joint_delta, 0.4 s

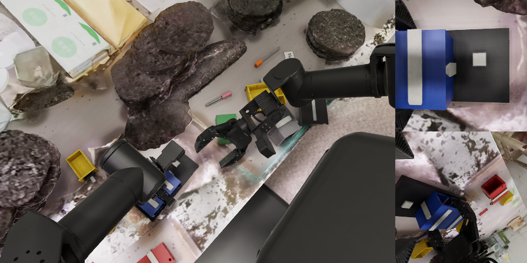R joints -14 -49 53 -77 33 -43 9, 299 -81 87, 15 86 -50, 66 29 69, 108. L joints -72 17 -115 -86 56 59 -10, 348 74 14, -2 -1 -100, -100 -7 2, 102. Camera 178 68 946, 22 -23 -95, -72 -69 0

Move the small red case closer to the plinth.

R500500500500500500500499 L482512507472513517505499
